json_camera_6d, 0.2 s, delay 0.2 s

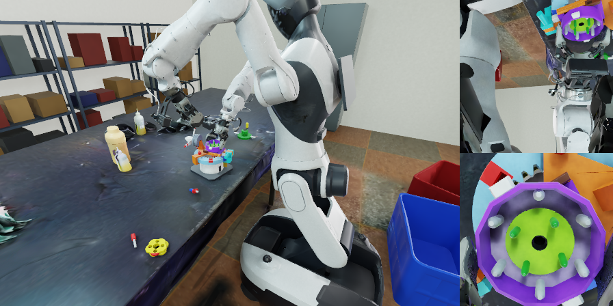R -81 -38 1211, -41 91 12, -63 -37 68, 101. L -153 -130 942, 35 66 66, -66 -32 68, 91. Camera 684, 0 -88 -47
{"right": {"position": [-0.081, -0.038, 1.211], "rotation": [-0.658, -0.204, -0.725, -0.633, -0.372, 0.679], "gripper": 0.101}, "left": {"position": [-0.153, -0.130, 0.942], "rotation": [-0.666, 0.673, -0.321, -0.656, -0.324, 0.682], "gripper": 0.091}}

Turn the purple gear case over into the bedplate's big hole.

{"right": {"position": [-0.082, -0.034, 1.205], "rotation": [-0.782, -0.298, -0.547, -0.404, -0.425, 0.810], "gripper": 0.060}, "left": {"position": [-0.152, -0.130, 0.942], "rotation": [-0.666, 0.673, -0.320, -0.656, -0.325, 0.682], "gripper": 0.092}}
